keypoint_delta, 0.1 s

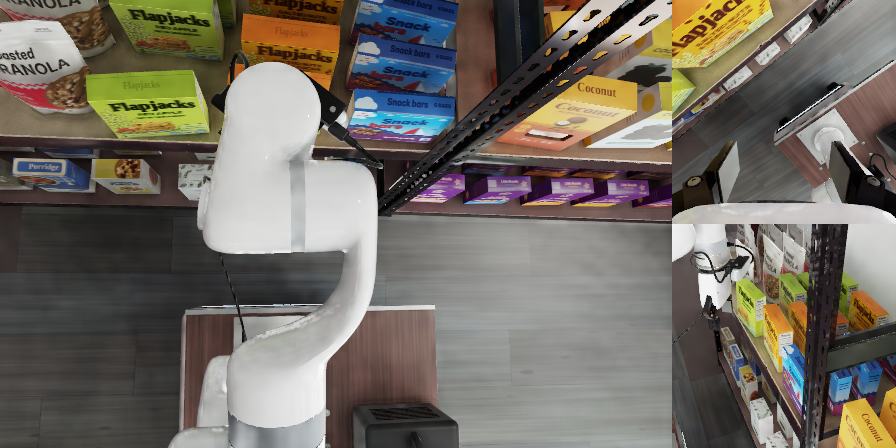R -5 666 154, 0 100 2, 80 1 -60, 81. Camera 850, 12 98 14, 99 -12 0

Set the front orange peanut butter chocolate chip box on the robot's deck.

R503498550525499513474500483
